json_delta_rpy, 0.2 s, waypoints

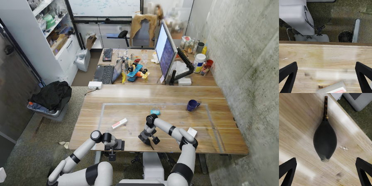R 415 -59 103, -1 1 -100, -68 74 1, 89. L 310 171 150, 1 -5 -100, 1 100 -5, 89. Camera -72 8 1236, 64 0 -77, 0 -100 1

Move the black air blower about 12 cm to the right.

{"done": true}
